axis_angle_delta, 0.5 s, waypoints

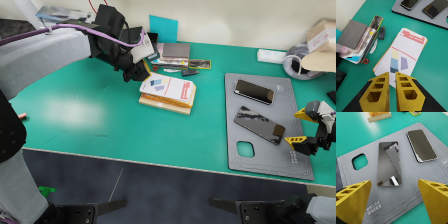R 248 -405 76, 41 57 -71, 81 -58 1, 92. L 436 62 116, 16 -62 -77, -96 -27 2, 7. Camera 71 -1 568, 43 -1 -90, -1 -100 0

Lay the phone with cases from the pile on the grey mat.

right position: -2.5 -1.8 3.8; rotation: -0.09 0.87 0.48 2.4; gripper: 9.3
left position: 0.0 0.0 0.0; rotation: 0.73 0.38 0.57 0.6; gripper: 0.7
